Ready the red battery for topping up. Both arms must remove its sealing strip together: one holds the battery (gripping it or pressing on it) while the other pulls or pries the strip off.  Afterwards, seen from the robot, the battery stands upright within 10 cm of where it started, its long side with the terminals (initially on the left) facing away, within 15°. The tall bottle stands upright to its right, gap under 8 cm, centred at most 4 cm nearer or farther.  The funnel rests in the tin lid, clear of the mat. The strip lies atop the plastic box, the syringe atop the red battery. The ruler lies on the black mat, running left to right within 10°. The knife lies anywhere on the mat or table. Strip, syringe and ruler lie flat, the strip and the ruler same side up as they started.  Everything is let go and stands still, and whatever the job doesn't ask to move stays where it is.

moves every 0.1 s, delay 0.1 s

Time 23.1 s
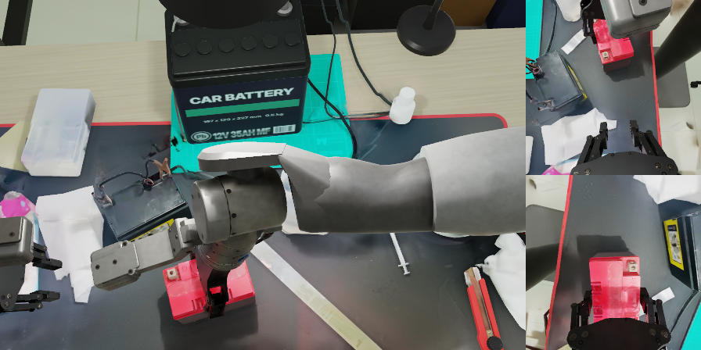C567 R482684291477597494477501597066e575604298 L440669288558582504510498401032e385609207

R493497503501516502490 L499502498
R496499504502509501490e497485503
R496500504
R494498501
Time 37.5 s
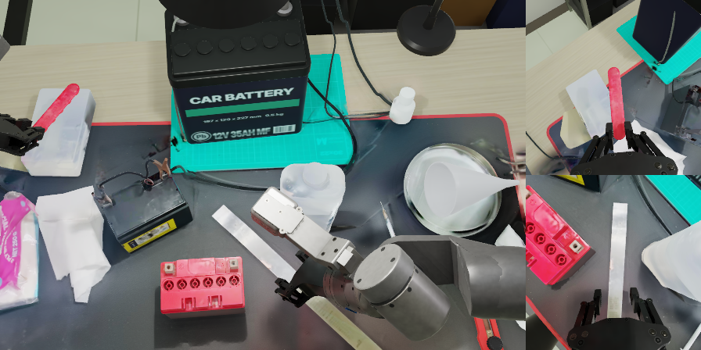C567 R512692298464589528561500579041e613611280 L423671341530582549588497452016e384590236

R502516501498506498500 L486526513500490500490
R502518500498506498500 L484530512499489500490
R501513499499504498500 L488523508499492501490e505496515
R500506500 L493519505499495501490e505495514
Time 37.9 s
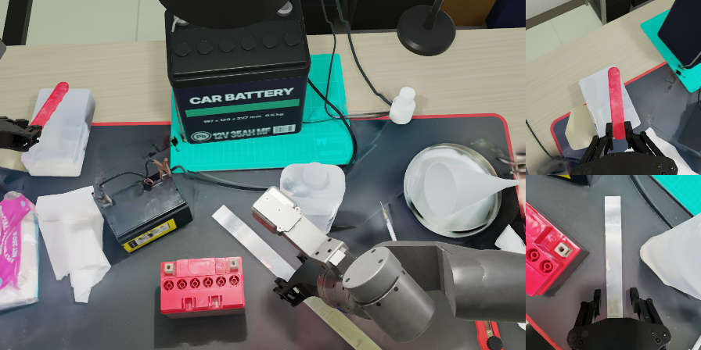C567 R513697299468590529566500575041e612614280 L418679345524581553593497464016e385590240

R498502499 L493517505499496501490
L493516504499496500490
L495514503500497500490
L496511502500498500490
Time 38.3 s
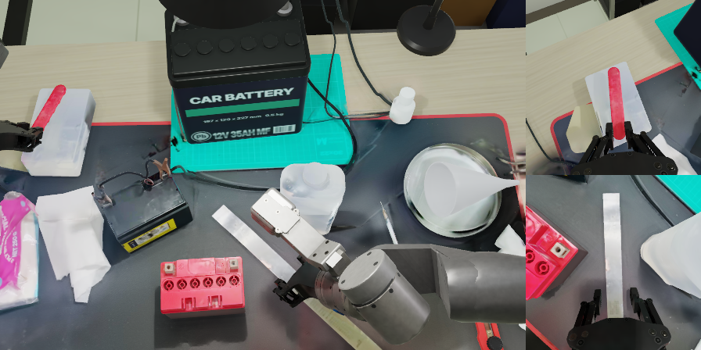C567 R513698299469591529567499574041e611615280 L416685348520581554595497469016e386589245

L498509499
L499509499
L500509499
L500509499e503496507
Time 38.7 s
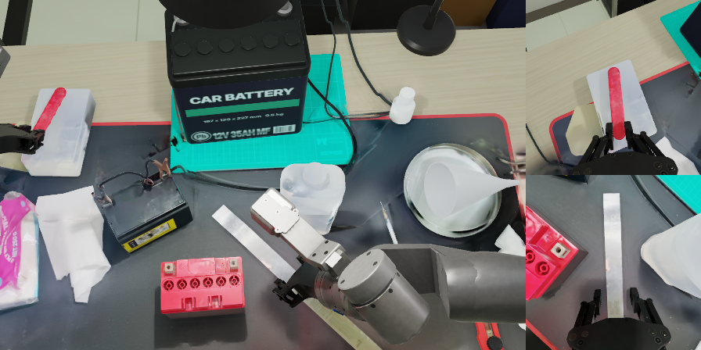C567 R513698299469591529567499574041e611615280 L415688348520581555595497470016e387590247

L499509499e503496507
L498506500
L499503500
L500502499
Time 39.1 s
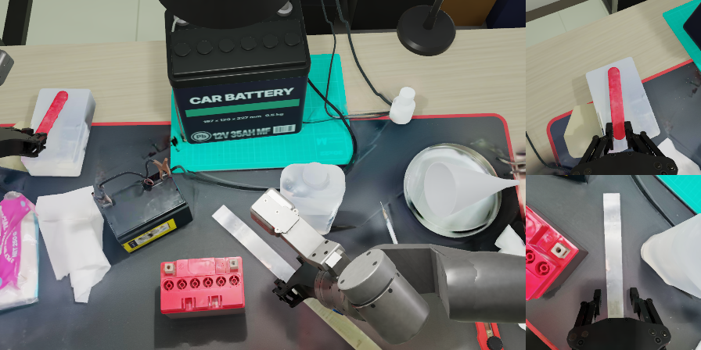C567 R513698299469591529567499574041e611615280 L415690348520581555595497470016e388589249

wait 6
R501502499
R502505498
R502507498500501500500
R503507498
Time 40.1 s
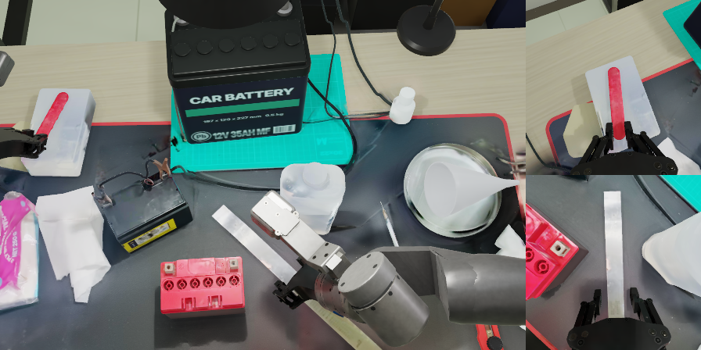C567 R513699298469591529567499574041e611616280 L415691348520582554595497470016e388589249

R502504499
R501504500
R501506501
R501507500
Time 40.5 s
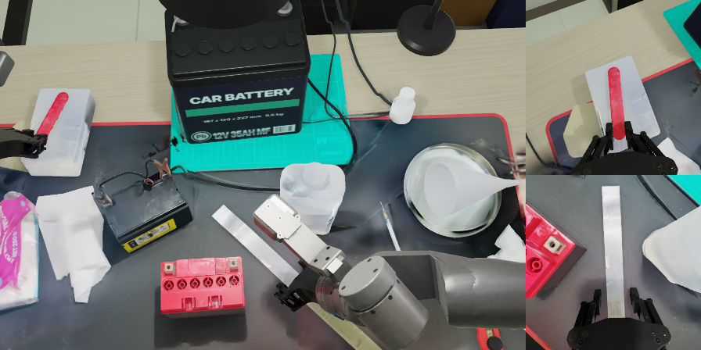C567 R514702298469591529568499574041e611617280 L415691348520582554595497470016e388589249

R500507499
R499505500
R499504500
R500504500
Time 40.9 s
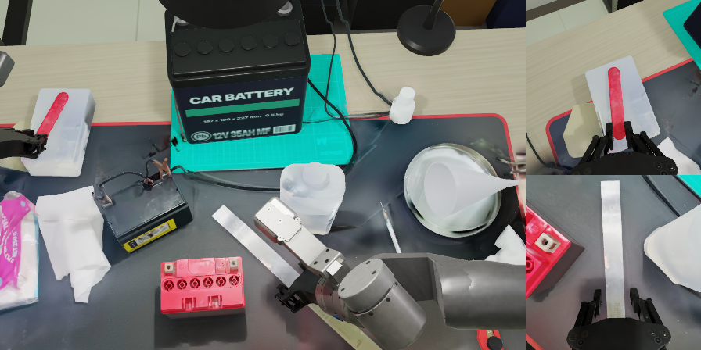C567 R514704298469591529568499573041e610618280 L415691348520582554595497471016e388589249

R500504499
R501505499
R500500500
R500500500500500500500
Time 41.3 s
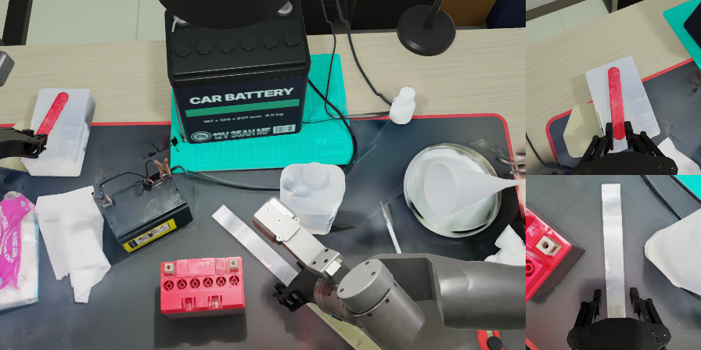C567 R513704299469590530568499574041e610618280 L415691348520582554595497471016e388589249

hold
hold
R501501499500500500469
R501502499500500500469
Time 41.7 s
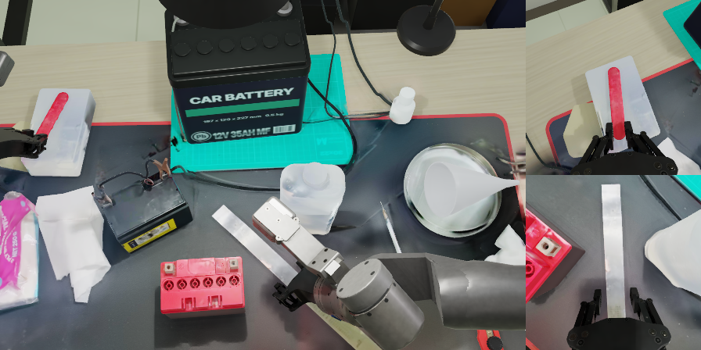C567 R513704298469590530568499574036e610618280 L415691348520582554595497471016e388589249

R501502500500500500480
R501501500500500500486
R501501500500500500486
R501501500500500500486
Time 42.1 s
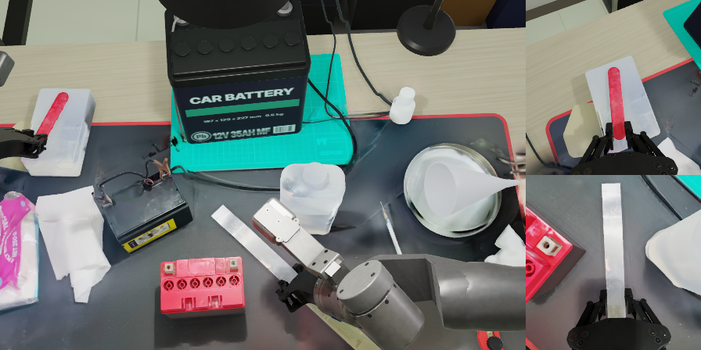C567 R513704298468590530568499574026e610618280 L415691348520582554595497471016e388589249

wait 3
R502491500500499499490 L500500500500499500518
R502482500499497499490 L500500500500499500518
R502469503500492500490 L501499500500500500514
R503462504501488501490 L501499500
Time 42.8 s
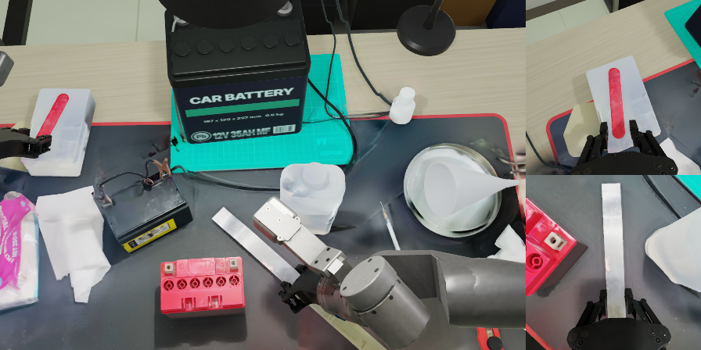C567 R514700297468591527565500576026e612615280 L415691348519582555596497471032e388589249

R504462505502489501490
R501462501502487500490 L500490500
R497461495501483500490 L500481500
R491468487502482501490e503486500 L500472501
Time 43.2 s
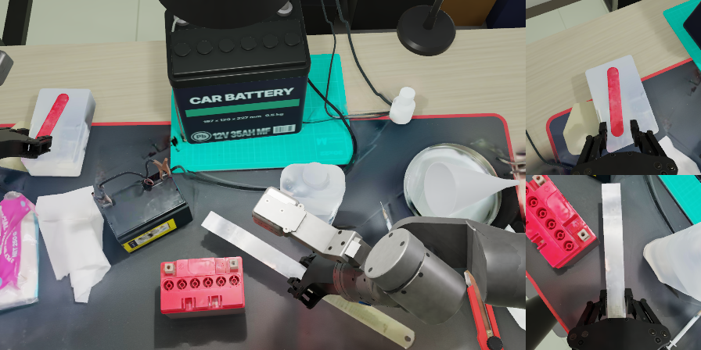C567 R515686296463591519548501587026e616606278 L415689347519582554596496471033e387589247

R487477481502483500490e497491504 L500469499
R483488473500484500490 L499464498
R480494473501485500490 L498462497
R484498476500488500490 L498467498
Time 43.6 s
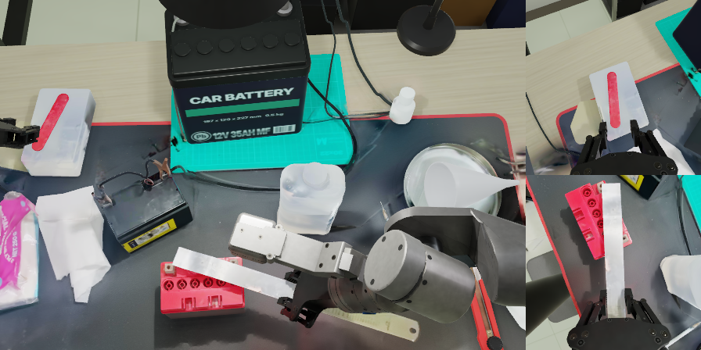C567 R509679286459591510524500597026e614602281 L414675345519582553596496471033e385587241

R486505475500486500490 L499482501
R487512473501484500490e483494515 L500494502
R492510479499489500490e486490513
R502517494500492499490
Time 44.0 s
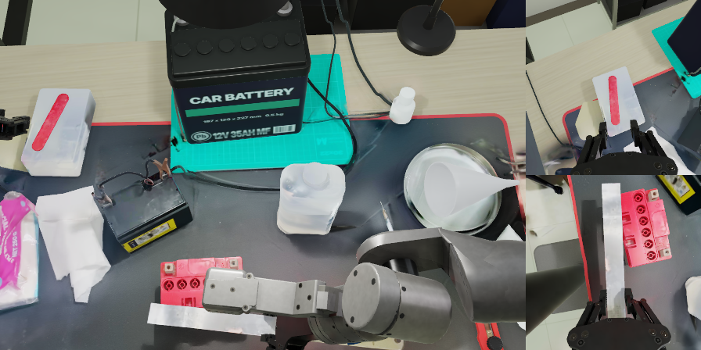C567 R504682276458591502508501600026e610602285 L414671345519582554596496471033e384587238

R509528502501493500490
R511530500500494499490
R512526501499496499490
R509520504
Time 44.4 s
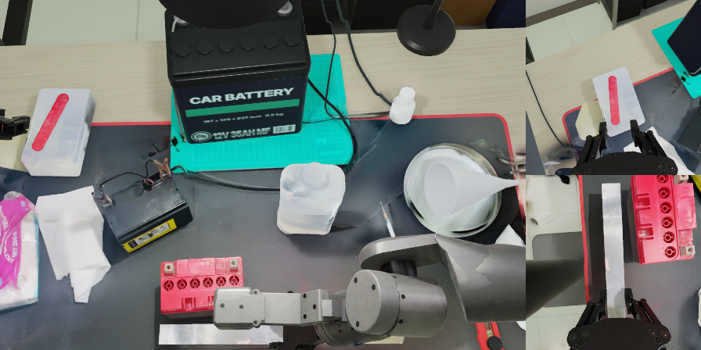C567 R507692276458591499497500600026e609602285 L414671345519582554596496471033e384587238

R509517505500499499490
R507513504500498500490
R505510503
R504508503
